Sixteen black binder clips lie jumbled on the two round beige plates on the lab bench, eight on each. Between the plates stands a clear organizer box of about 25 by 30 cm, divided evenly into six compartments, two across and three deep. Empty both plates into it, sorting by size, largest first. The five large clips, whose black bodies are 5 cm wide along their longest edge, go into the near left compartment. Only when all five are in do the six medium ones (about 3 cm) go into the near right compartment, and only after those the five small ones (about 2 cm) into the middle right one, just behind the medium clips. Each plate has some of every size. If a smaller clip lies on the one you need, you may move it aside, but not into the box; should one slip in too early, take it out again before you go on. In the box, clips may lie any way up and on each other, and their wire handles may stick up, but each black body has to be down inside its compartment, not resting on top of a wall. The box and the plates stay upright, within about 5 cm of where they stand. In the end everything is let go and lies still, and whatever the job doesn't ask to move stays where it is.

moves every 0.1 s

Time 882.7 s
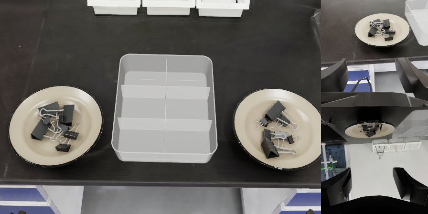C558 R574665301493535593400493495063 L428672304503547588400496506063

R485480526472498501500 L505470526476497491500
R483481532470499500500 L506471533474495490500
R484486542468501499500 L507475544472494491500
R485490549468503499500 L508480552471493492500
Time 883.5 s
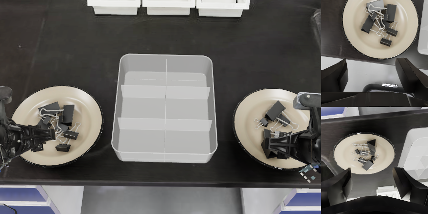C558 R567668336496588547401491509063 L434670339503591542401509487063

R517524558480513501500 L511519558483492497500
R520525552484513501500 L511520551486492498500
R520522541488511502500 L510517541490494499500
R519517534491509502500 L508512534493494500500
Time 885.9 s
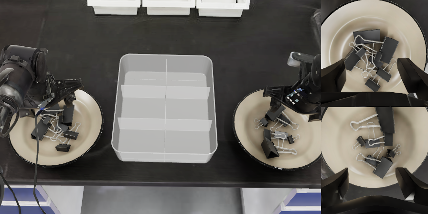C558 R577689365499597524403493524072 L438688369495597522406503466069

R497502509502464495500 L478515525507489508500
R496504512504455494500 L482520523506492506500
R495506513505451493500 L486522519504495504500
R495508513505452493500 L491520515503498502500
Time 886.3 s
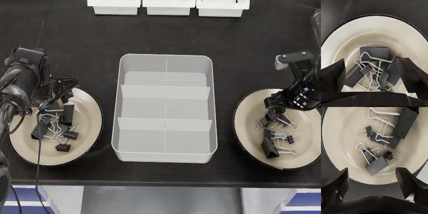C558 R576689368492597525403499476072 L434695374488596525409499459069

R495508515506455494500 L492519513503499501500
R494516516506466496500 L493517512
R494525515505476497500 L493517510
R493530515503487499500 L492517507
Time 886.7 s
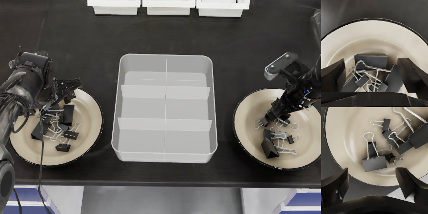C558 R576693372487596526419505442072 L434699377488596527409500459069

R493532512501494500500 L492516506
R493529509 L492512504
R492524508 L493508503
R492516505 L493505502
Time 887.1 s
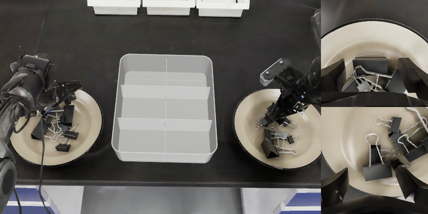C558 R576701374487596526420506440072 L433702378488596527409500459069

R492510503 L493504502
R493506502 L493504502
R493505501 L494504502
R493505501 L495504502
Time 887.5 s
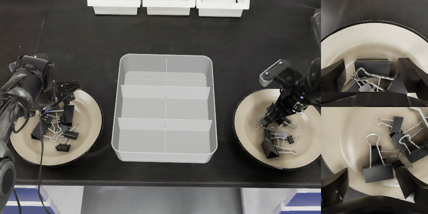C558 R576701375487596526420506440072 L432702378487595528409500458069

R493505501 L497503501
R494505501
R496504500
R498502500
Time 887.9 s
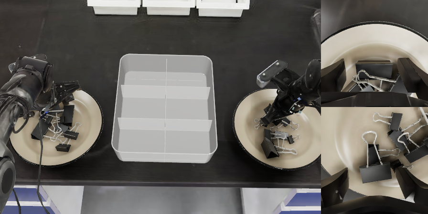C558 R574703375486595526420505440072 L432703379487595528409500458069

hold
hold
hold
R499500500500500500465 L499499500500500500469
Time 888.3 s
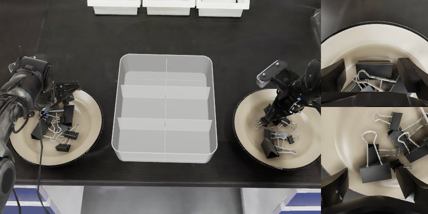C558 R574703375486595527420505440065 L432703379487595528409500458062

R498500500500500500465 L499498500500500500469
R498500500500500500480 L499499500500500500483
R499500500500500500488 L499499500500500500491
R499493500500500500488 L499490499500500500491
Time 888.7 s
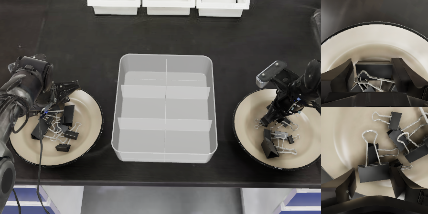C558 R574703375486595526421505440050 L432703379487595528409500458048

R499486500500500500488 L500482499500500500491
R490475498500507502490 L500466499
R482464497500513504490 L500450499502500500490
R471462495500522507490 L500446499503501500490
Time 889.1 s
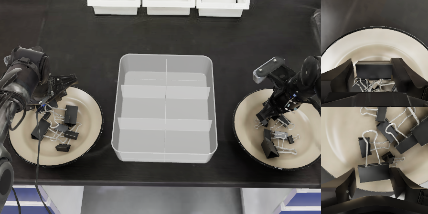C558 R569698374486595526416502446050 L431695379486595528409499458048

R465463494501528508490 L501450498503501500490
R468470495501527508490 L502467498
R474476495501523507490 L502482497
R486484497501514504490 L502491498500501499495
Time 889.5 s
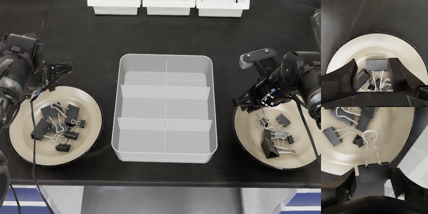C558 R557691373485594530405494470050 L431686379486594530409500458038

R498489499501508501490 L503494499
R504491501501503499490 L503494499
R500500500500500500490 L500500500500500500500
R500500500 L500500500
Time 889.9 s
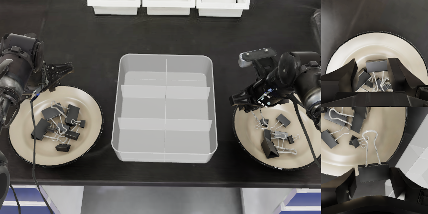C558 R556691372486594530404493474050 L431686379486595530409500458038

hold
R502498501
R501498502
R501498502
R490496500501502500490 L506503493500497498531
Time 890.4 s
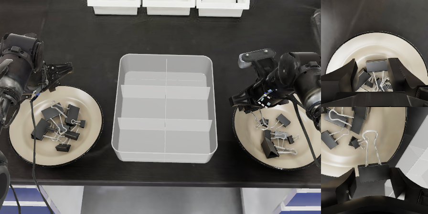C558 R556691372485595529404493474050 L431686378486595529409500458045

R479495498502503500490 L512506486500493495531
R458491495503506501490 L512512487501493495517
R442488493504508501490 L512517493501494495500
R430483490506510502490 L510517499501497496500
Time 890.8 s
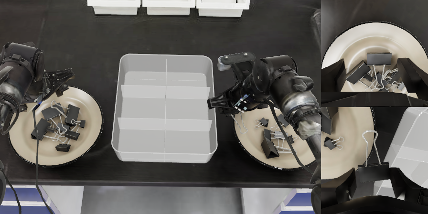C558 R541691370487594530403493479050 L432689374488595528413503451069

R424479491507511502490 L508516502501498497500
R422477492508512503490 L506514503
R422479492509512503490 L505515503
R425483491508512504490 L504516503
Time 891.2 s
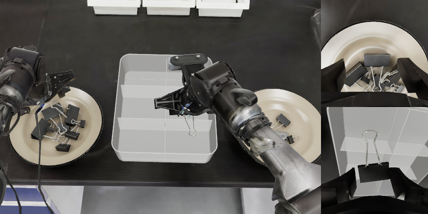C558 R513685367487591538401491489050 L433691375489595530414505450069

R427483491510512505490 L504517503
R437487494511510506490 L503517503
R447492496512509507490 L503517503
R470502502508507504490 L502516503
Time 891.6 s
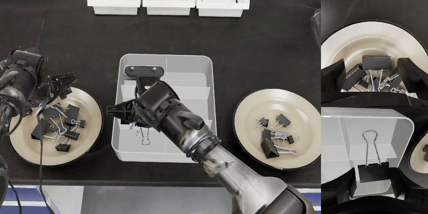C558 R490686362486588546401486497050 L433694376489595529414505450069

R486509508505505500490 L502516503
R497511511503503497490 L502515502
R503511511501502496490 L501515502
R505510509501502496490 L501515502
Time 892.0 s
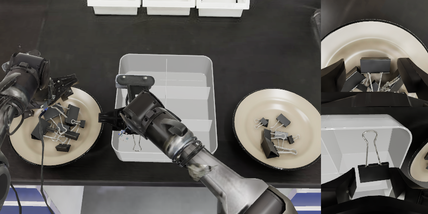C558 R487695362489589544401488500050 L433697377489595529413505450069

R505509508501501496490 L501515503
R504509508502501498490 L501515502
R504510508503501498490 L501515502
R503510508504501499490 L501514502
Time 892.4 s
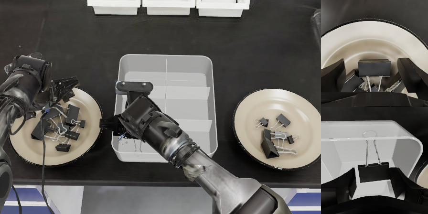C558 R487702362491590542401490500050 L433700378489595529413505451069

R503513508504501499490 L500514502
R503514508505501499490 L500512501
R503513508505501499490 L500509501
R503505508505500500490 L500507500
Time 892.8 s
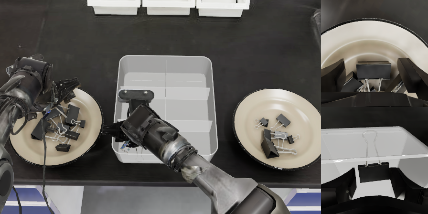C558 R488709362492590542400490501050 L433702378489595529413505451069

R502497508505500500490 L500506500
R502493507504500499490 L500506500
R503493507504500499490 L500506500
R503493506504500499490 L500505500
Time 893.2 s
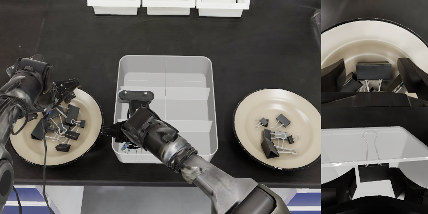C558 R487709363491590542401489501050 L434702378489595529413506450069

R503493506504500499490 L500503500
R503493506503500499490
R503494505
R502494503
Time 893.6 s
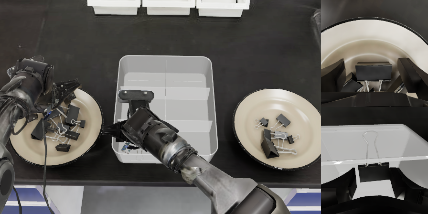C558 R488709364492589544400491501049 L434703378489595529413505450069

R501495503
R501495502
R501495502
R501496502
R501496501
R500496501
R500497501
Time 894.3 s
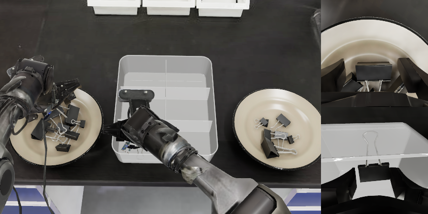C558 R488709364492589545400491501049 L433703378489595529413505450069

R500498501
hold
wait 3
R501500502500500500514 L500500500500500500469
R502500504500500500508 L500500499500500500469
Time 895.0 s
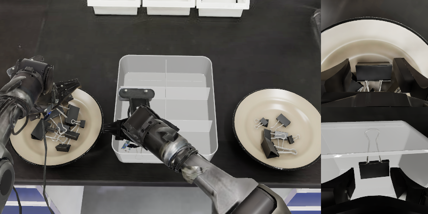C558 R488708365492589545400490501056 L433703378489595529413505450052

R502488503 L500500500500500500483
R501478500500500500500 L500500499500500500490
R502460496501499501500 L500493499500500500490
R503444496502499502500 L500486499500500500490
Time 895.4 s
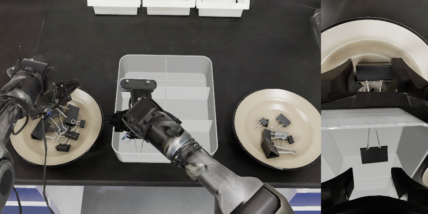C558 R489698366491588547401489502057 L433703378489595529413505450048

R525447494498500500500 L499473499501500500490
R548458492493501498500 L500460499502500500490
R571482490490502497500 L500449499503501500490
R584502490488503497500 L501444498504501500490
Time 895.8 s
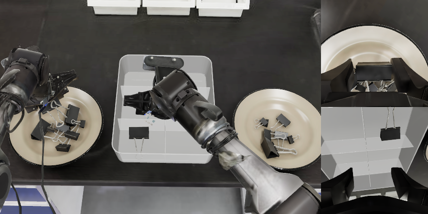C558 R506681364493590543401489505057 L433693378489595530414506450048

R587513489488503498500 L501450498503501500490
R584515490490502500500 L501457498503501500490
R582514489490502500500 L501473498
R581515488490502500500 L501484498
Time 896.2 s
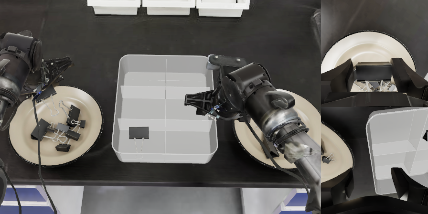C558 R537681360495594535401491512057 L433682378489594533414507450048

R581516487489502500500 L501491499
R582517487489502501500 L501492499
R576518487489501501500 L501492499
R570519486488501501500 L502492500
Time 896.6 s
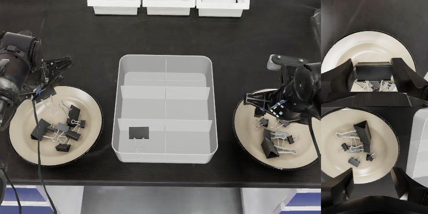C558 R563680357497595531402492516057 L433682378489594533414507450048

R553519486488501501500 L501493500
R539519487489500502500 L501496500
R517519490491499503500 L501498500
R502518493492499503500
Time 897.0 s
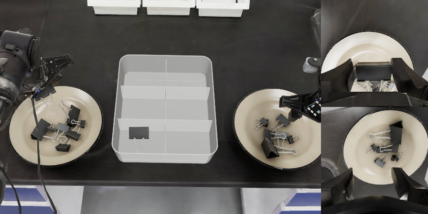C558 R582680354499597525402494519057 L433680378489594534413508451048

R493518494493499504500
R491518495493499504500
R491518495494499504500
R491518495494499503500
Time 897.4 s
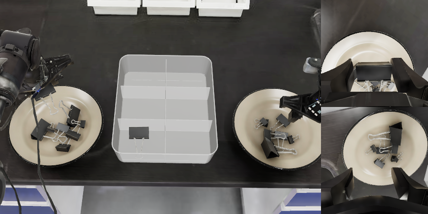C558 R581680354498597524402493518057 L433680378489594534413508451048

R493516496494499503500
R495514496495499502500
R496509497497499501500
R497504498
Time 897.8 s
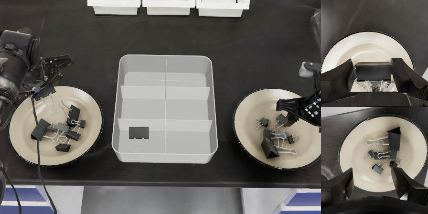C558 R580684353496598520402492518057 L433680378489594534413508451048

R498501499
hold
hold
hold
R492501493498497500484 L511500498501503501490
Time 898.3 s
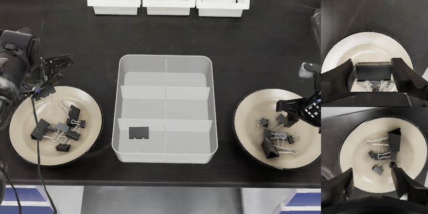C558 R580684353495598520402492518053 L433680378489594534413508451048

R484502487497494501484 L523499496502506502490
R473505477495489502493 L546499491505513505490
R466506471494486504500 L565498489508518507490
R472511477493488503500 L579497487510521510490
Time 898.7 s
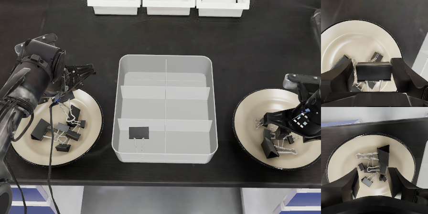C558 R571687347491599513401490507042 L448679374490592539407505465048

R481516485492492502500 L584496487511522511490
R490518492493496501500 L584497486511522512490
R495521494493499500500 L582496486511522513490
R496521496493500500500 L566509489509518511490
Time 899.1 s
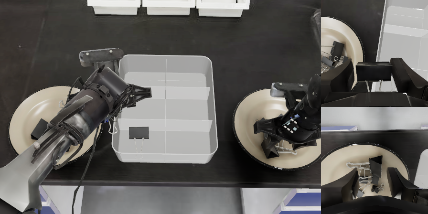C558 R568692345490599507401489503042 L477677367492585551401497490048

R497521496494500500500 L551522493508514510490
R497520497495500500500 L528536499505508507490
R497519498496500500500 L510542502502504505490
R497517498 L502543504501501503490
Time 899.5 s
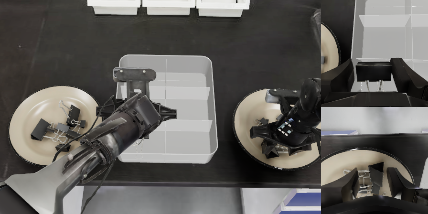C558 R567698344490599502401490503042 L487686364492583556400492499048

R497516498 L499541504
R498511498 L499537504
R498506498 L498533503
R498503498 L497521502
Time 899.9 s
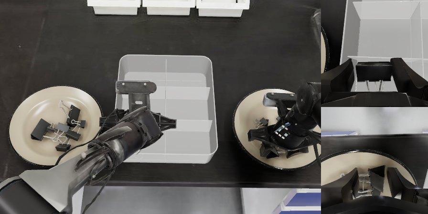C558 R567701344490599502401490503042 L487698365492583556400492498048

R499502497 L497512501
R499502497 L497506501
R499502497 L497505501
R499501498 L496505501501501503490
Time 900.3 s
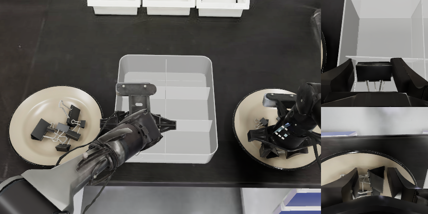C558 R567702344490599501401490503042 L487699365492582556400492498048

L497505500501501503490
L497504500
L499503500
hold
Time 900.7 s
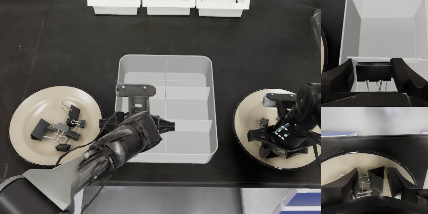C558 R567702344490599501401490504042 L486700366491582557401490498048

hold
hold
hold
R500500500500500500472 L502500499499501500514
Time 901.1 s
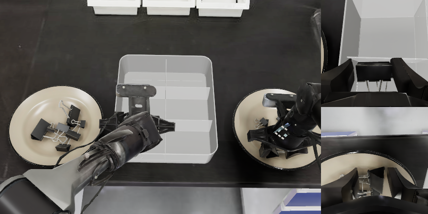C558 R567702344490599501401489504035 L486700366491582557401490499050

R500500500500500500472 L503499498500500500510
R500500500500500500486 L502489498500500500505
R500500500500500500488 L501479499
R500490500501500500488 L494459500499498498500
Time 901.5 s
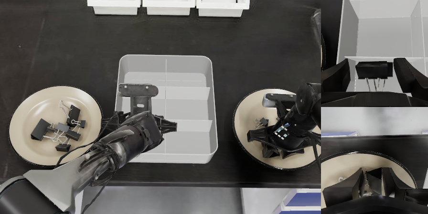C558 R567702344489599501401489504026 L487698365492582557400490500058

R500480500502500500488 L489442500499496496500
R500467500505501501490 L465448501495485488500
R500455501509501501490 L440462503491474481500
R500463502508500501490 L422481505488466477500
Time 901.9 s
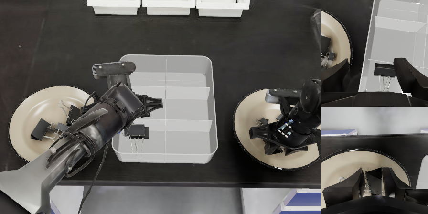C558 R566695343489599505401489503026 L476684366492586550402502482058

R500476503505500501490 L416492505486462475500
R501488502 L418497504486461475500
R501491502 L422499503486460476500
R500491503 L432506503487463480500
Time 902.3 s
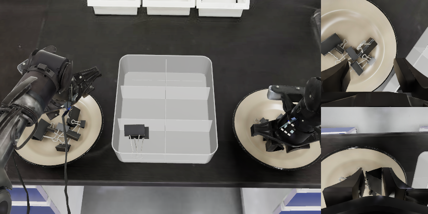C558 R566692343489599507401488503026 L447682369495594533422517439058

R500491503 L442516502487467482500
R501492503 L458522501489475486500
R501495502 L471522500492480489500
R501497501 L487513500495488492500
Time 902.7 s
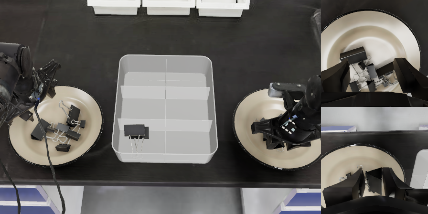C558 R566690344488599508401488503026 L431689371497598521445516418058

L498505500498494494500
L504500500499497495500
L505499499499498495500
L505499499499499495500
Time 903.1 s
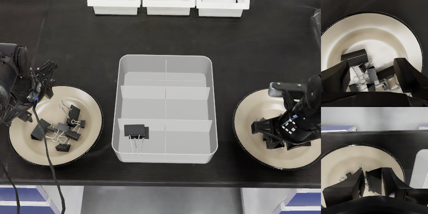C558 R566690344488599508401488503026 L431690371497598520447516417058

L506499499499499496500
L504500499499499497500
hold
hold
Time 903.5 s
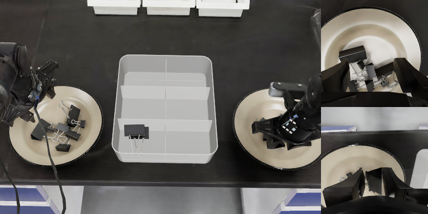C558 R566690344488599508401488503026 L432690371500598519448516416058

hold
hold
hold
hold
R488498501501500502490 L506499501501494498481
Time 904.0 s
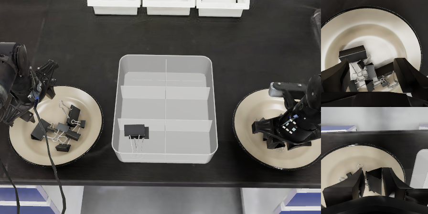C558 R566690344488599508401488503026 L432690371500598519449517416053

R476496502502500504490 L512499502502488497481
R452492504502500507490 L520499503501480495491
R432490504501499510490 L527499505501476493500
R417488505501499513490 L528502506501477493500
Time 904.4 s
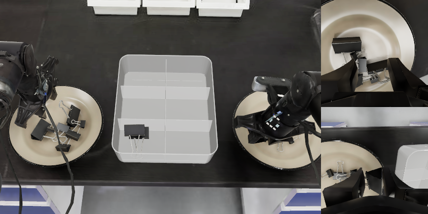C558 R552686346481597512402480501026 L437689372501598520470519407040

R411489504499499515490 L525506505500480494500
R408489503499500516490 L518510504499485496500
R408487502499500517490 L514511504499489497500
R407484502500500517490 L510510503499494498500
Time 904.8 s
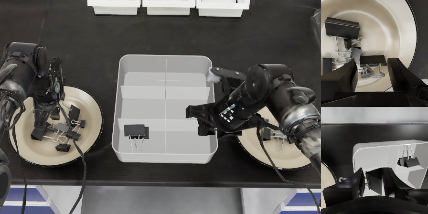C558 R523682349465593512406465500026 L442693372501598518487518402040

R407482503501500518490 L507508503
R409480503501500518490 L506506504
R410479503501500518490 L506505504
R424489504500501515490 L506504504
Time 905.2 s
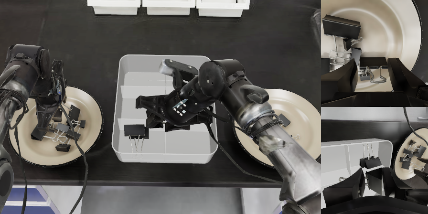C558 R495678351451586512413450498026 L442695373501599517489517402040

R437499502500501513490 L506504504501501500500
R460510501499501508490 L506503503
R477514503499501505490 L505502502
R486514504499501502490 L505500501
